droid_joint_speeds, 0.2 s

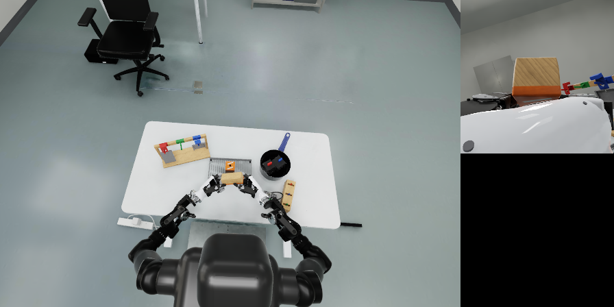R joints 19 -18 50 102 -37 -15 -15, 404 -6 159, 23 88 43, 93 -7 -35, 42, tips -53 105 197, -55 182 186, -63 128 153, -84 130 144, -104 131 134. L joints -11 14 -51 -83 38 -10 -11, 401 40 143, 19 -73 65, 93 -7 -35, 41, tips 39 121 193, 43 187 193, 56 130 159, 76 134 150, 96 137 141. Camera 67 10 1147, 43 2 -90, 7 -100 2

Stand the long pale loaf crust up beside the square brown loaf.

[0.00, 0.00, 0.00, 0.00, 0.01, 0.00, 0.00, 1.00, 0.000, 0.000, 0.000, 0.000, 0.000, 0.000, 0.000, 0.000, 0.000, 0.000, 0.000, 0.000, 0.000, 0.000, 0.000, 0.00, 0.01, 0.00, -0.02, -0.01, 0.03, 0.03, 1.00, 0.000, 0.000, 0.000, 0.000, 0.000, 0.000, 0.000, 0.000, 0.000, 0.000, 0.000, 0.000, 0.000, 0.000, 0.000]
